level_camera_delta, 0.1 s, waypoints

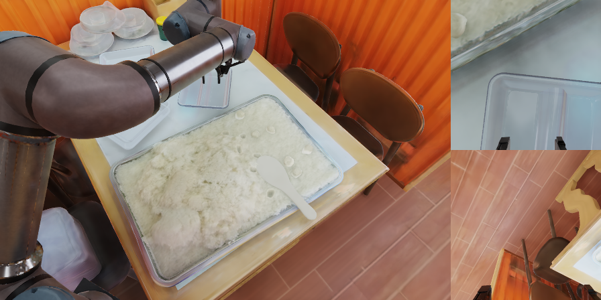R 449 367 56, 22 88 43, -91 3 41, 88. L -46 701 735, 0 100 -1, -100 0 0, 46. Camera 795, 0 84 54, 100 0 0

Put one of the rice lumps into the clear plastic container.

L550480440500472500501
